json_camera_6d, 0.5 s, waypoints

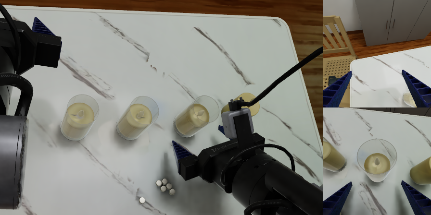R 71 54 767, -48 -41 77, 88 -25 41, 103. L -210 -115 498, -18 -57 80, 95 13 30, 103. Camera 716, 32 -33 -89
{"right": {"position": [0.071, 0.054, 0.767], "rotation": [-0.022, -0.875, -0.483, 0.877, -0.249, 0.410], "gripper": 0.103}, "left": {"position": [-0.210, -0.115, 0.498], "rotation": [0.273, -0.810, -0.519, 0.946, 0.127, 0.299], "gripper": 0.103}}

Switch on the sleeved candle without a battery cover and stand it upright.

{"right": {"position": [0.055, 0.025, 0.789], "rotation": [-0.018, -0.875, -0.484, 0.877, -0.246, 0.412], "gripper": 0.103}, "left": {"position": [-0.210, -0.115, 0.498], "rotation": [0.273, -0.810, -0.519, 0.946, 0.127, 0.299], "gripper": 0.103}}
